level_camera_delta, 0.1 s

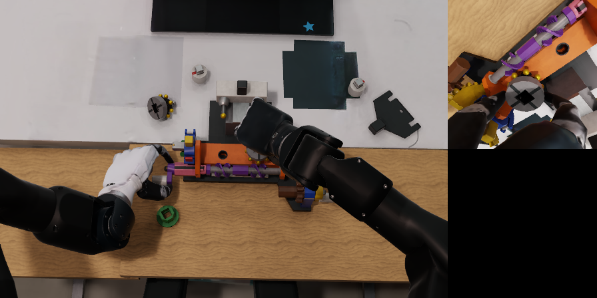R 65 1025 382, 13 99 8, -73 4 69, 43, tips 11 88 164, 11 151 178, -5 100 117, -19 108 113, -38 117 111. L -98 1064 344, 58 82 2, -1 -2 100, 37, tips 10 99 159, 11 160 162, 26 112 111, 34 109 111, 57 108 108. Camera 1117, 0 94 35, 100 0 0

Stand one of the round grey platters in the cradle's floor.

R501498500500500500483t500500500i500501500m500500500 L500500500500500500484t500499500i500501500m500500500
